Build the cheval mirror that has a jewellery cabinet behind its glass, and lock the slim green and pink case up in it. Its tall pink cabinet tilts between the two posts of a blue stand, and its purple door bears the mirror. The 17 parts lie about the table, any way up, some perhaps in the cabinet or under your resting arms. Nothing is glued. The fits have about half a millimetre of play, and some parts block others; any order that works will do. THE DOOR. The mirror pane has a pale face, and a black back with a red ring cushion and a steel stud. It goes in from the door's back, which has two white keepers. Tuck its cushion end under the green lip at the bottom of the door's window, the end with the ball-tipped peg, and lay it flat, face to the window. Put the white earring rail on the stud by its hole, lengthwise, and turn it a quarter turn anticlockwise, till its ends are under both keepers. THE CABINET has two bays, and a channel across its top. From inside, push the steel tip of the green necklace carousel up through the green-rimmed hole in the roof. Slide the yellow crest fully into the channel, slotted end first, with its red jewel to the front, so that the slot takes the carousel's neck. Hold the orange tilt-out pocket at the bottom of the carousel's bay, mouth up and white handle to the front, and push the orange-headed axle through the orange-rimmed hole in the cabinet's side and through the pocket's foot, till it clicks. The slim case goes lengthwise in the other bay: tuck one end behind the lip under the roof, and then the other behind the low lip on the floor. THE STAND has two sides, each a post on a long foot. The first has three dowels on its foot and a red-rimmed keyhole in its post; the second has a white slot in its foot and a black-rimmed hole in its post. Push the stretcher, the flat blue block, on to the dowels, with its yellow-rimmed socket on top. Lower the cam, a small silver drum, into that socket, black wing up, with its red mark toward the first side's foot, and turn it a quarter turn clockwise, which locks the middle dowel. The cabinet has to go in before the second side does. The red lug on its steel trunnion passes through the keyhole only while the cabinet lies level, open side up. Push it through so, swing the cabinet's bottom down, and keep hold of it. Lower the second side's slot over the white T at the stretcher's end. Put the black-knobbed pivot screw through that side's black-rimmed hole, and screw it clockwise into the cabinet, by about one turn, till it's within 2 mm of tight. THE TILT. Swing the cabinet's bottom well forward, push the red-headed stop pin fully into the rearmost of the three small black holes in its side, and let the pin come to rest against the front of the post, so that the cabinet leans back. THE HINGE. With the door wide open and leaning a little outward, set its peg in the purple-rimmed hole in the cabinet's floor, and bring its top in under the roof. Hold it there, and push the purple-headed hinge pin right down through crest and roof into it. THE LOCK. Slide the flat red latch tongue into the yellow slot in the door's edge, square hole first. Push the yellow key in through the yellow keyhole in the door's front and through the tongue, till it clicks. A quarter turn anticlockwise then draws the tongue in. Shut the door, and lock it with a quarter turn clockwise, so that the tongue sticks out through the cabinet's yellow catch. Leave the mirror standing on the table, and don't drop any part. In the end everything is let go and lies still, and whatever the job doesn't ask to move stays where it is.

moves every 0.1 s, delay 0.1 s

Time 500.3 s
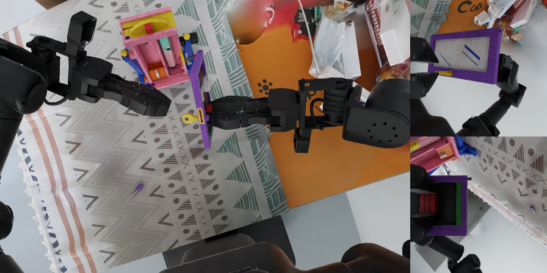C588 R501652265403522498485427434032e631598232 L479645265592523467497422438015e395621212

L494512483503498510500
L490520478505497515500
L492512483503498510500
L493512482503498510505
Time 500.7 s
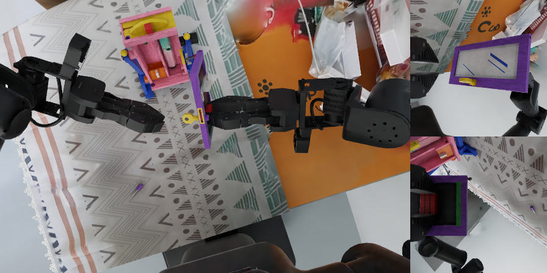C588 R501652265403522498485427434032e631598232 L476651258588538471510425434015e388619204

L489521478505497515505
L492512484503498510500
L494512482503498510500
L489521478505497515500
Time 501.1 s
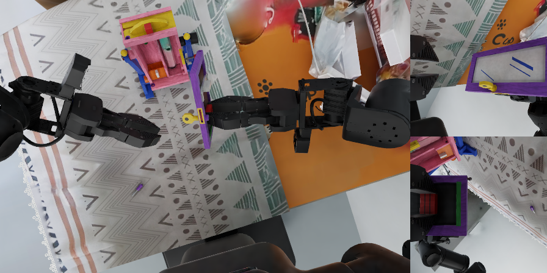C588 R501652265403522498485427434032e631598232 L472658252581554477526432431019e384617198

L492513483503499510500
L493513483503498511500
L489520479505496516500
L492512483503499510500
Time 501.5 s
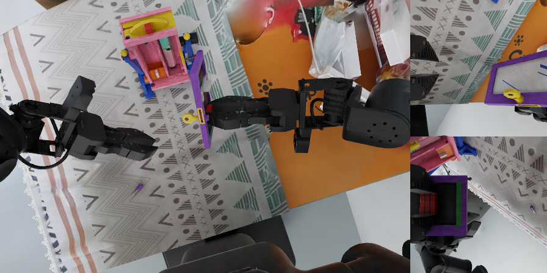C588 R501652265403522498485427434032e631598232 L468665244569571485542444429019e381616191

L493513483503499510500
L488520478504496515500
L492513483503498510500e494487489
L492513484503498511506e494485491
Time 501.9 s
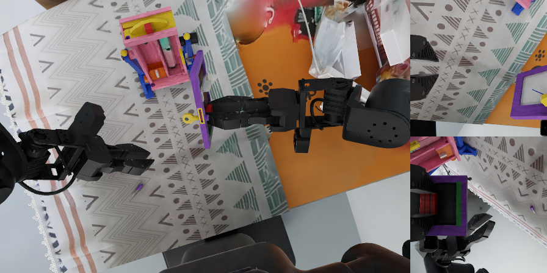C588 R501652265403522498485427434032e631598232 L465671237558581490552453428019e379614186

L487521479505497516506
L491514482503499511505
L492514482502498511500
L488520479504496515500
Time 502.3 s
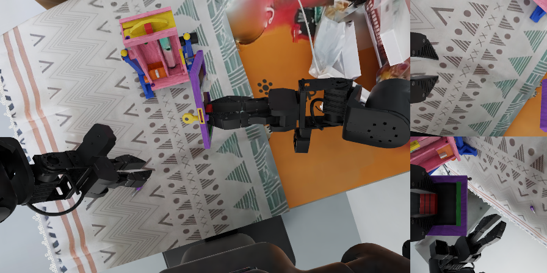C588 R501652265403522498485427434032e631598232 L461677231542591497563469429025e378611183

L492514482502499510500
L493512484502499509500
L491514484504498512500e498493496
L492515480502498511500e498494496
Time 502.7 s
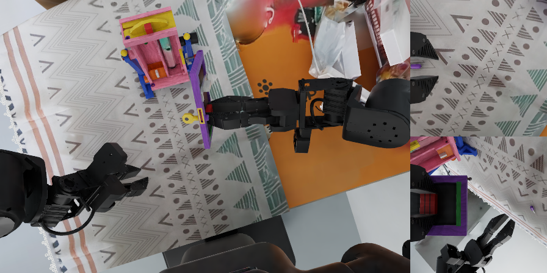C588 R501652265403522498485427434032e631598232 L457684224526597503569484430025e377610182

L495508488501499506500
L496507491501499505505
L495507492502499506505
L497507489501500505500
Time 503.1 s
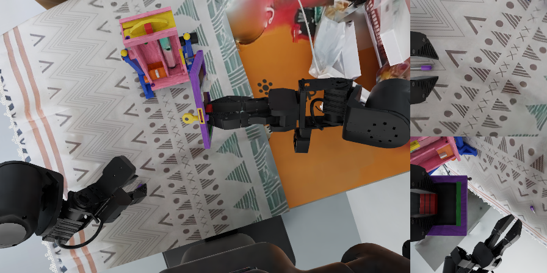C588 R501652265403522498485427434032e631598232 L455687220516598506572492431028e377609181

L498506492501499504500
L498505493501499503500
L498505493500500503500
L497504493500500503500
